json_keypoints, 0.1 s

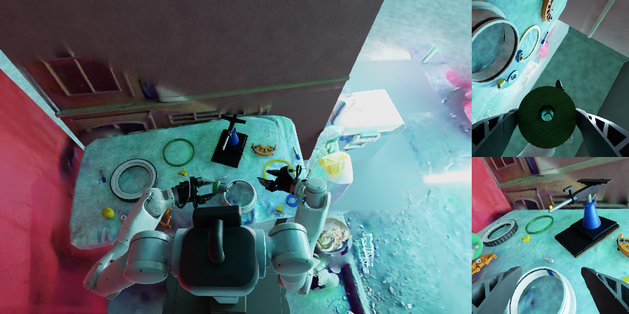R 371 -190 205, 56 71 -42, 64 -70 -33, 67. L 324 28 210, 29 -94 -16, 51 0 86, 58. Camera -169 -33 1320, 50 -3 -86, -5 -100 0
{"right": {"points": [303.1, -275.9, 255.6, 342.9, -160.0, 219.8, 398.5, -220.9, 191.1]}, "left": {"points": [289.5, 141.0, 229.7, 343.6, 27.9, 243.3, 303.9, 27.5, 176.5]}}

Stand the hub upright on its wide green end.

{"right": {"points": [296.3, -264.3, 253.0, 327.8, -145.0, 223.4, 384.7, -196.1, 192.8]}, "left": {"points": [289.4, 141.0, 229.4, 340.2, 27.9, 237.5, 307.3, 27.6, 182.1]}}
